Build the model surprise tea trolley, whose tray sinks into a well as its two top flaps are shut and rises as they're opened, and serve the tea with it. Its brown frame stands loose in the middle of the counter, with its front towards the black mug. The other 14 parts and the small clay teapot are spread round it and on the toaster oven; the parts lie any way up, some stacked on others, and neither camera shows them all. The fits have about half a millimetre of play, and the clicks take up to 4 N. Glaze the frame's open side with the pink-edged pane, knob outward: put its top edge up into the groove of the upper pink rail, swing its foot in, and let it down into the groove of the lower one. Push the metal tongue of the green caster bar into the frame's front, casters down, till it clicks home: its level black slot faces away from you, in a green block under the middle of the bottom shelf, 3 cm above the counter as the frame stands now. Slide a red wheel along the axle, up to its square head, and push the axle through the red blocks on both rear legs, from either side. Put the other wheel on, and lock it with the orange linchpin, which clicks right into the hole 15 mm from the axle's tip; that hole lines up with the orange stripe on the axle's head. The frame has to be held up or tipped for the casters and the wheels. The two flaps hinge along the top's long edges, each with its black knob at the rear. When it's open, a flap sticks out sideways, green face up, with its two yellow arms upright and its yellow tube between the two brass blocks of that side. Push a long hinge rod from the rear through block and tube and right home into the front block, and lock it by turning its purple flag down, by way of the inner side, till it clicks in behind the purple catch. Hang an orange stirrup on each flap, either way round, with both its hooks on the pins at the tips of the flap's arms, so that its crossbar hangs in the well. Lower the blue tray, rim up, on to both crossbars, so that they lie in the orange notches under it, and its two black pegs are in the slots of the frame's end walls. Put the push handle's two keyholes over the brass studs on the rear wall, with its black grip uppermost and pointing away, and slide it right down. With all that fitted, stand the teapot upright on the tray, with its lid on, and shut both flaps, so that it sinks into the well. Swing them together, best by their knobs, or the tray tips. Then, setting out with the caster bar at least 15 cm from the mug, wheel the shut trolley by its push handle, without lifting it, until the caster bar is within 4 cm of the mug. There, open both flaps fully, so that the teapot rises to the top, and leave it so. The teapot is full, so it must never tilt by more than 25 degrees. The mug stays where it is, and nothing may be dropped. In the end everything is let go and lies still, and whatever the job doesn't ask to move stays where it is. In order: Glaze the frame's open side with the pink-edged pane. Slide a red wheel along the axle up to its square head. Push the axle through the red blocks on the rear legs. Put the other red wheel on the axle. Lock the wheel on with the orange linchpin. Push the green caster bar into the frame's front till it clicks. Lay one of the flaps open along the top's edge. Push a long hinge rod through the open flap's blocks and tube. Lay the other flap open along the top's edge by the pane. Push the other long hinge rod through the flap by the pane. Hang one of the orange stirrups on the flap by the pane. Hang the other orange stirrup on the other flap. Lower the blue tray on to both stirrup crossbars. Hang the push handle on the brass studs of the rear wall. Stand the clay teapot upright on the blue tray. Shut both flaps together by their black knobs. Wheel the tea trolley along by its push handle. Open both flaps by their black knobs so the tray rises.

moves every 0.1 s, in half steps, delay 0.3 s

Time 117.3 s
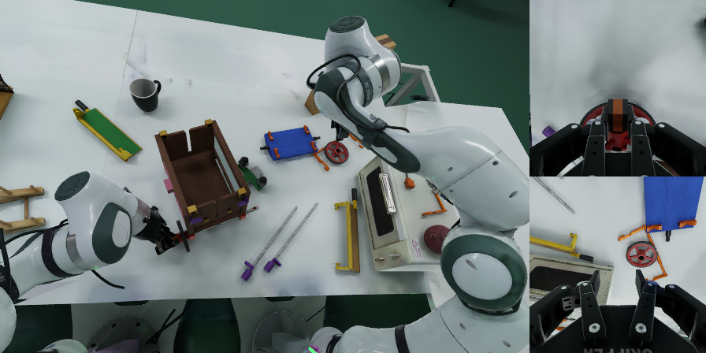C563 R592665366538592492490512599051e615604263 L473708286543590491460528587023e416579201

R528558548511506490500 L485520486
R533568551511506486500 L485520486
R521556540511506490500 L485520486
R516566535511508490500 L485520486
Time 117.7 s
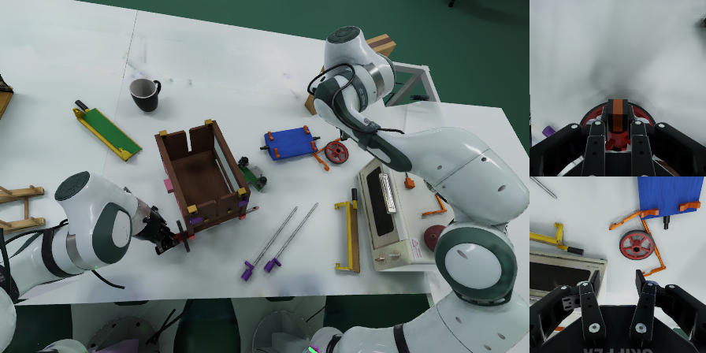C563 R600672371543590494491511599051e616606266 L473708286543590491460528587023e416579201

R515574532513508489500 L485520486
R515582530514508485500 L485520486
R510570525511508488500 L485520486
R504566519511506490500 L485520486
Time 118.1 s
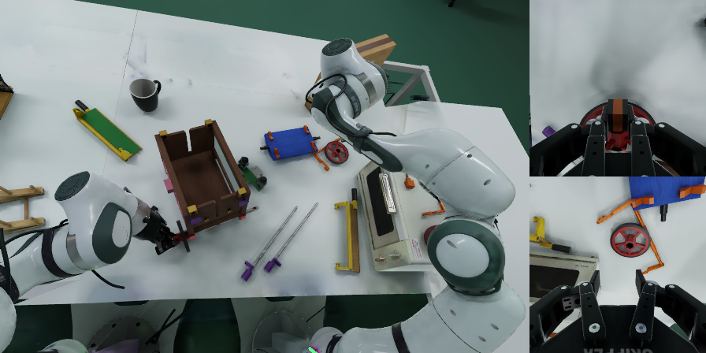C563 R604680375547588495493509599051e617609268 L473708286543590491460528587023e416579201

R498556516511506490500 L485520486
R497550514513506491500 L485520486
R495544513510506492500 L485520486
R493538511510504494500 L485520486
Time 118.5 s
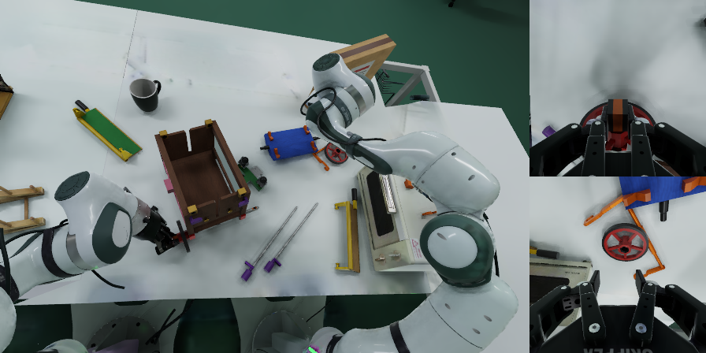C563 R607691378552585496496507600051e617613271 L473708286543590491460528587023e416579201

R495532511510504494500 L485520486
R495530511510504494500 L485520486
R495528511510504494500 L485520486
R493528511509504496500 L485520486
